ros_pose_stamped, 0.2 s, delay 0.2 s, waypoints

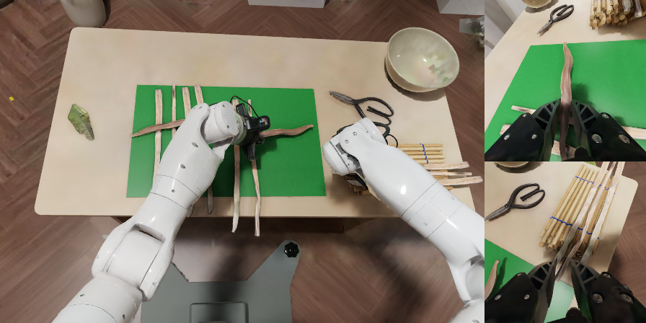R 468 -333 81, 22 -36 -91, -86 -51 0, 22. L 563 -95 36, 31 -52 -79, -94 -25 -21, 15. Camera 150 11 890, 36 -7 -93, 3 -100 8
right_pose: {position: {x: 0.4683, y: -0.3326, z: 0.0806}, orientation: {x: 0.848, y: -0.483, z: 0.189, w: 0.106}}
right_gripper: {position: 0.0219}
left_pose: {position: {x: 0.5631, y: -0.0954, z: 0.0359}, orientation: {x: 0.732, y: -0.601, z: 0.303, w: 0.107}}
left_gripper: {position: 0.0154}

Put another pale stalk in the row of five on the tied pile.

right_pose: {position: {x: 0.4504, y: -0.2574, z: 0.0780}, orientation: {x: 0.930, y: -0.295, z: 0.209, w: 0.063}}
right_gripper: {position: 0.0215}
left_pose: {position: {x: 0.5634, y: -0.0957, z: 0.0365}, orientation: {x: 0.732, y: -0.602, z: 0.303, w: 0.107}}
left_gripper: {position: 0.0000}
